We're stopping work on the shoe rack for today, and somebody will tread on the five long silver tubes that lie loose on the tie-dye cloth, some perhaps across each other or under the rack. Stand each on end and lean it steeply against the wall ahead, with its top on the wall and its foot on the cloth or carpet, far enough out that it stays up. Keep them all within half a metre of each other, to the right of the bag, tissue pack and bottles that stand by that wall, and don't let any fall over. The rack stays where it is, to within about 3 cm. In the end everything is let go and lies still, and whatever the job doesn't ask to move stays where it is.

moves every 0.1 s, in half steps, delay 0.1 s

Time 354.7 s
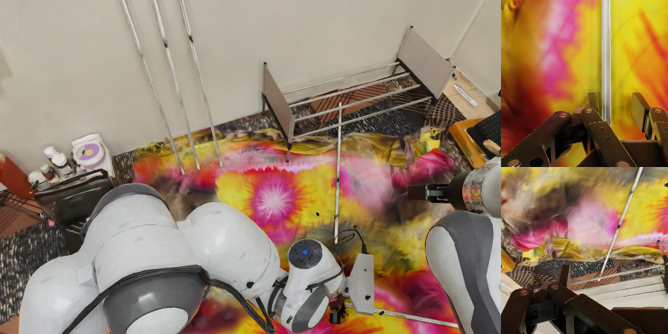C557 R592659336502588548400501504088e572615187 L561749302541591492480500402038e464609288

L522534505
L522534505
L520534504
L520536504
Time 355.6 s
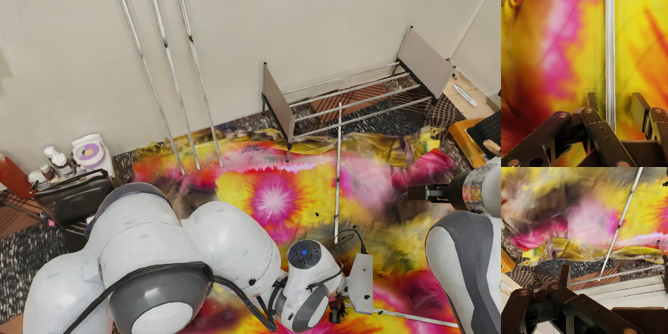C557 R592659336502588548400501504088e572615187 L561750303541591492480500402038e465610289

L500502497500500500462
L500502497500500500462
L501502498500500500463
L500504500500500500478
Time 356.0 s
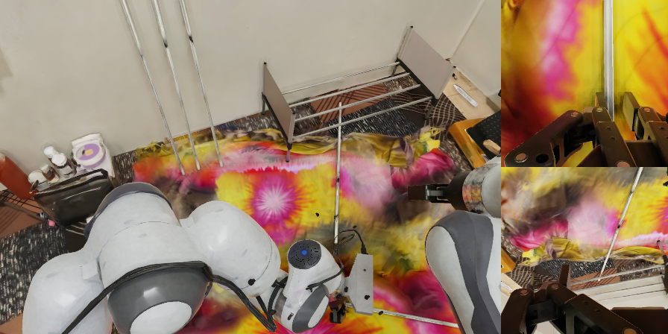C557 R592659336502588548400501504088e572615187 L561750302541591492480500402008e465610289

L500504500500500500492
L500504500500500500493
L500504500500500500493
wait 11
L493482505
L488460508
L461426524500502503493
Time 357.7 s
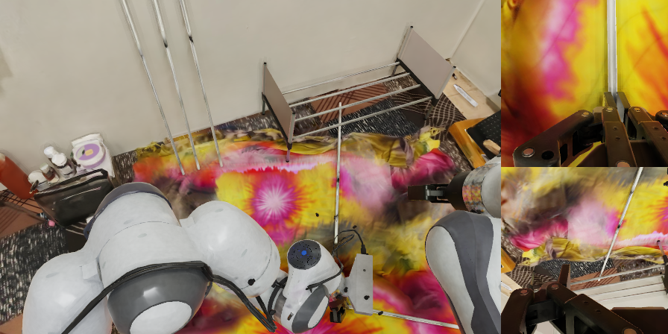C557 R592659336502588548400501504088e572615187 L561750303542591492480500402007e463609289

L435392537500504506493
L408374550502510513493
L388366557504514520493
L410396539507510516493
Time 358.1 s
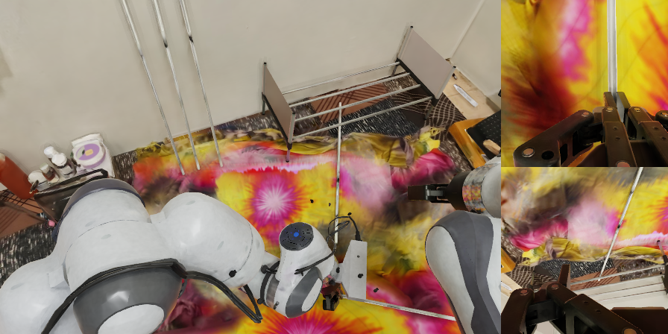C557 R592659336502588548400501504088e572615187 L554740309539591490477499403007e456603286

L408404537509514521493
L403412541511518525493
L388410555513524532493
L378404572516526534493
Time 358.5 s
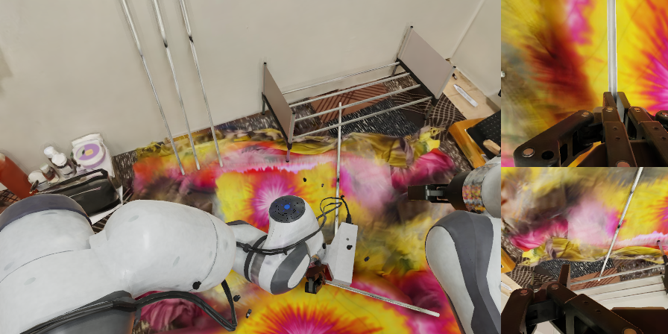C557 R592659336502588548400501504088e572615187 L542728315530595489470499405007e446594274

L385408573515524531493
L401412568516522527493
L413420560515520526493
L438440545513514519493
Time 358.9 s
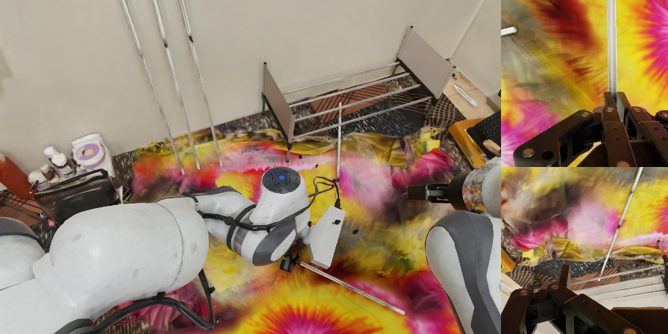C557 R592659336502588548400501504088e572615187 L526717324516598492459499409007e439590265

L440442546511514518493
L435440549513514519493
L424434559515516523493
L436438551513512519493
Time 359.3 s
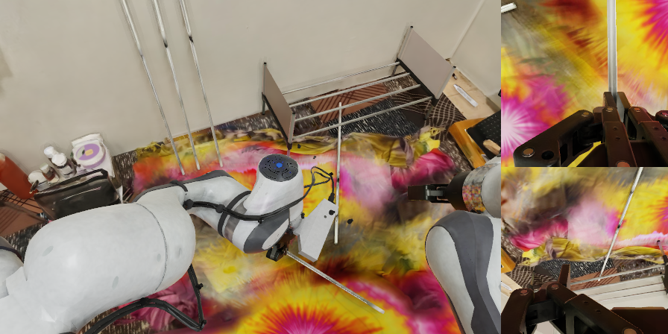C557 R592659336502588548400501504088e572615187 L518713329508600495452500412007e437589262

L435434552513512519493
L429434555514514520493
L421430562516516521493
L435438552514512517493
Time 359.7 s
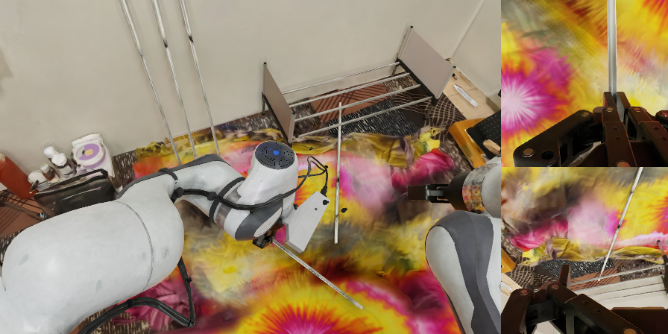C557 R592659336502588548400501504088e572615187 L509707336500600500445500416007e434589259

L433436554516512519493
L427434556517514520493
L419430562519516521493
L432436552516512519493
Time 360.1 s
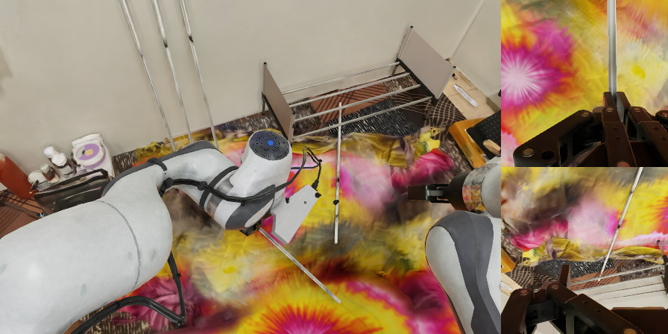C557 R592659336502588548400501504088e572615187 L501702343493600505439500421008e433588256

L431434554516512519493
L425432557517512520493
L419428565519514521493
L431436554517510517493
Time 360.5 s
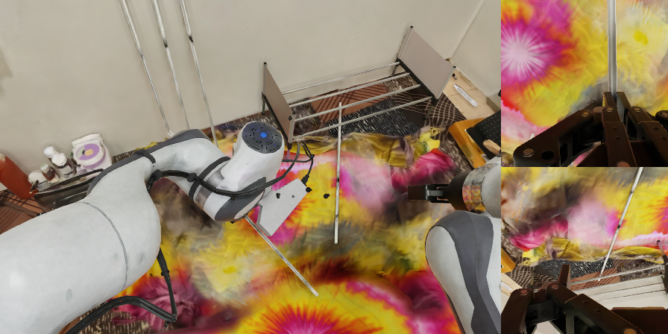C557 R592659336502588548400501504088e572615187 L493698348488599511434500425008e432588254

L429434555517512517493
L425434557519514518493
L416430562522514521493
L430438551518510516493
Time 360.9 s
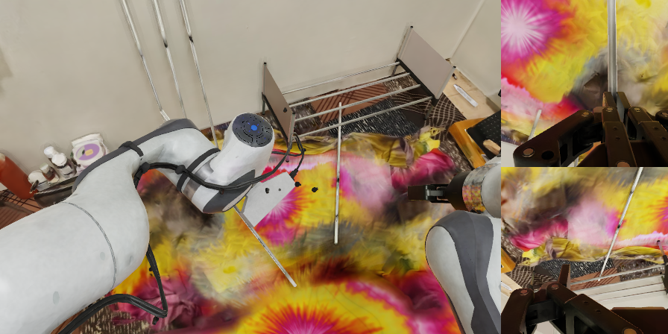C557 R592659336502588548400501504088e572615187 L485693355483597517429500430008e431588252

L429436553518510516493
L424436556521512515493
L416434565524516518493
L431442554522512514493
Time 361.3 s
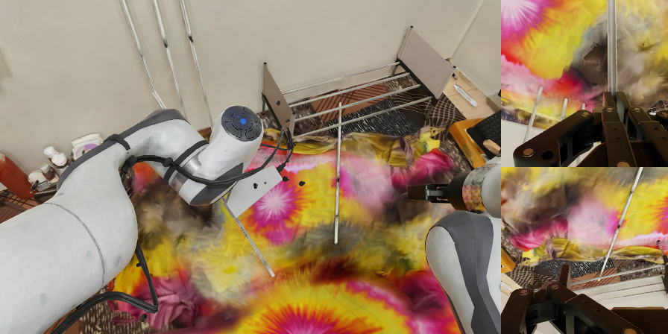C557 R592659336502588548400501504088e572615187 L477688362479595524425499434008e429588250

L428442554522512514493
L425442557524514515493
L419438565525516516493
L432444550521512512493
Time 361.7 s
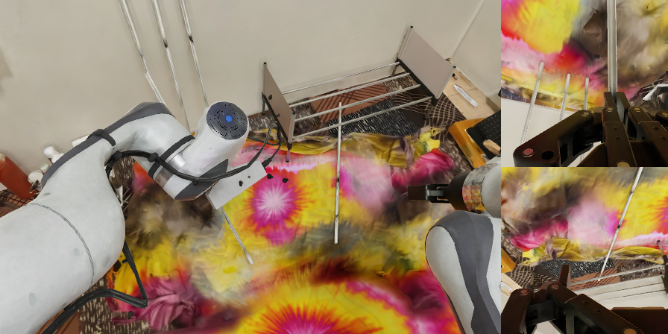C557 R592659336502588548400501504088e572615187 L467684371475591534419500441007e429588249

L430444551522512511493
L428442557524514512493
L419438565527516515493
L432446550521510512493
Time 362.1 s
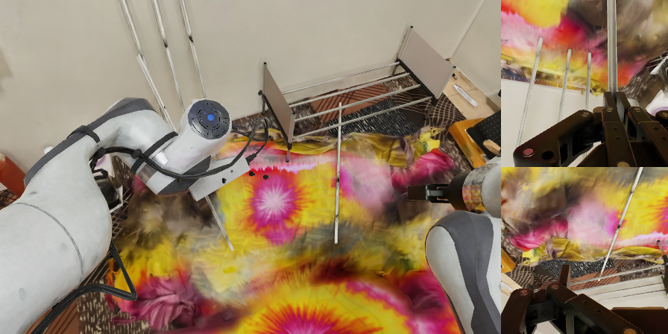C557 R592659336502588548400501504088e572615187 L459680379474587542415500447007e428588248

L432446550522510511493
L432444555524514512493
L424440564528516513493
L435446549522512511493
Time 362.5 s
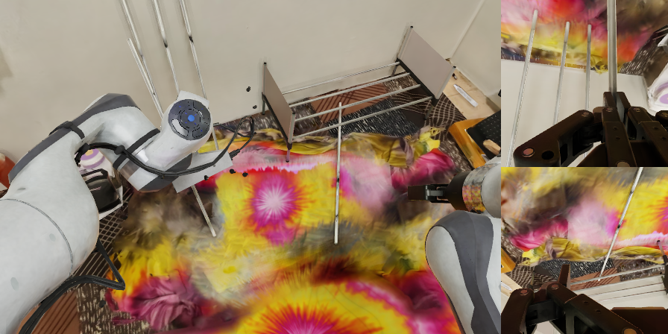C557 R592659336502588548400501504088e572615187 L452677385474583549412501452007e427588248

L433448551522510511493
L434448557522512511493
L429448568524514512493
L441456555521512510493
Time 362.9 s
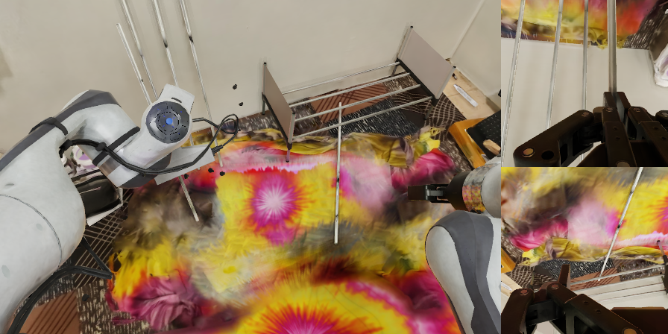C557 R592659336502588548400501504088e572615187 L443673393474577558409501458007e427588249

L440464562516510509493
L440468570516508509493
L436466582516510509493
L448468574513506506493
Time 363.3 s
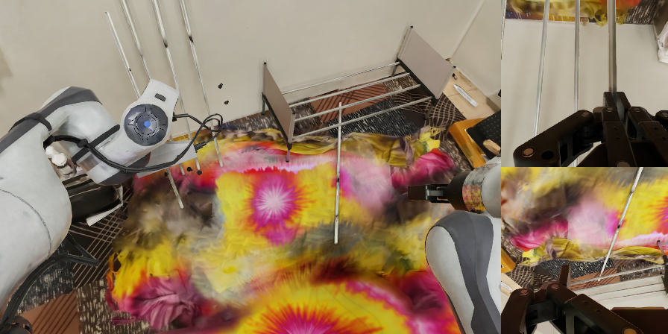C557 R592659336502588548400501504088e572615187 L435670399475572565407501463007e426588251

L447472584512504505493
L446474591512504505493
L440474601512504505493
L450476586509502505493
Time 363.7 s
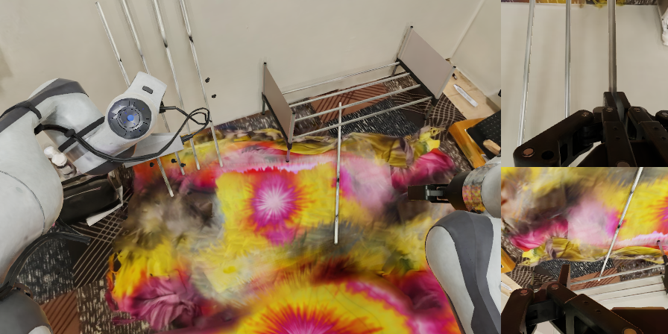C557 R592659336502588548400501504088e572615187 L428669407476570568406501465007e425588258

L454490585507502504493
L461498580506502505493
L467498569507502504493
L474506559507500504493
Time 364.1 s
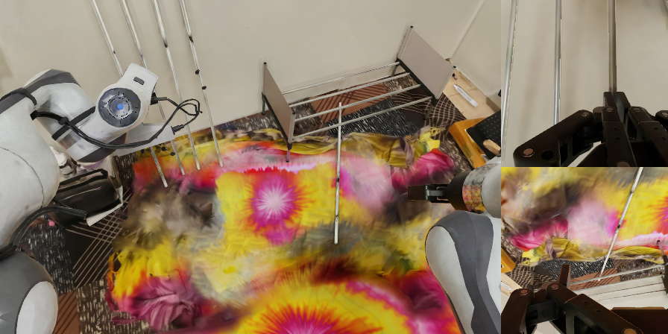C557 R592659336502588548400501504088e572615187 L423671416477569568406501466007e423589266

L480508546507498504493
L485502537509498502493
L488500529509498502493
L488496527509498502493
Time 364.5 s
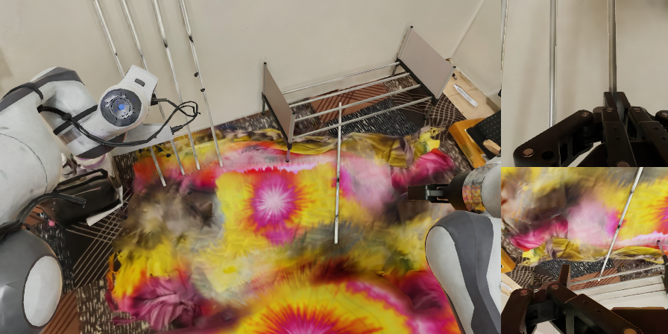C557 R592659336502588548400501504088e572615187 L421676419477569568405500467007e422590272

L486492525509496502493
L486492525509496502493
L486492525509498502493
L485490524507498501493
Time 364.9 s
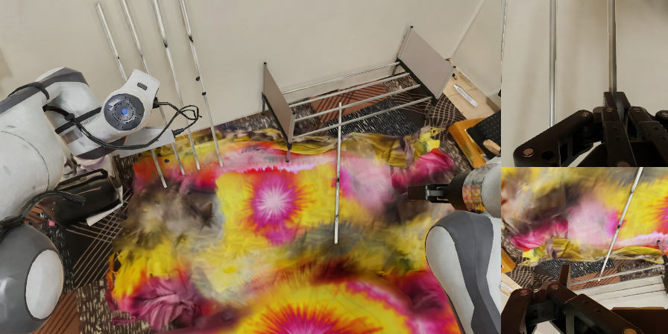C557 R592659336502588548400501504088e572615187 L422679419476569568406500467007e421590273

L485494524507498501493
L486498522507498501493
L486498522507498501493
L488500521506496500493
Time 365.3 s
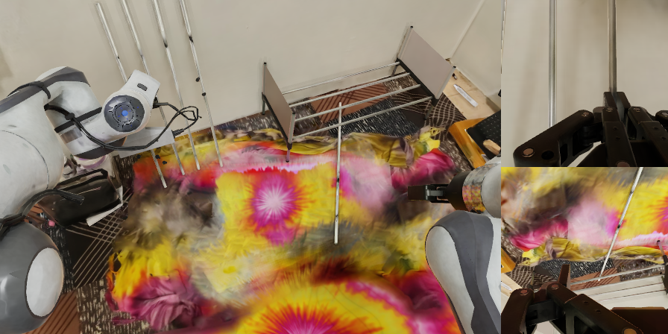C557 R592659336502588548400501504088e572615187 L421679420476568569405500468007e421590274

L488500521506496500493
L486500520506496500493
L487500518
L487500518
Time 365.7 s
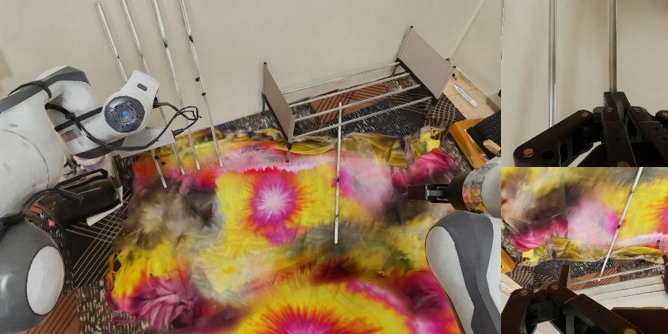C557 R592659336502588548400501504088e572615187 L421679420476568569406500467007e421591274

L489498517
L489498517
L490498518
L490498518
L489498517504498501540
L489498517504498501540
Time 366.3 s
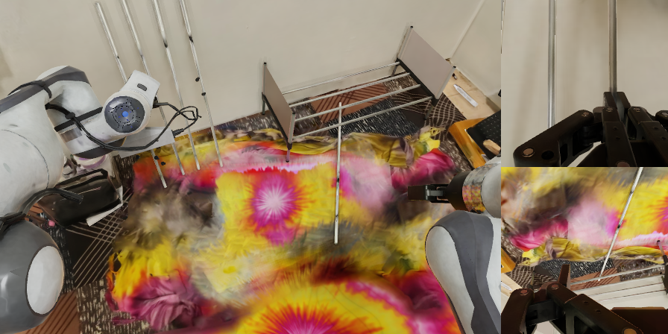C557 R592659336502588548400501504088e572615187 L421679420476568569406500467007e421591274

R494518519497500500460 L489498517504498501540
R488536539497500500460 L489494517504498501531
R481554560489502501460 L493474505507498501520
R472570576483502501469 L499458492507498501508
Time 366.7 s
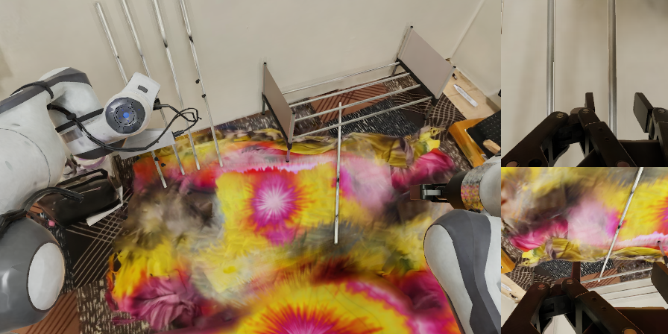C557 R592660337503588547400501504061e572613190 L421681420476569569406500467046e421591275

R469578583477504502486 L505446478507498501500
R475556570482504503491 L502448479507498501500
R476550571480504504500 L508436454504498501500
R476548574479506503500 L513430432500500500500
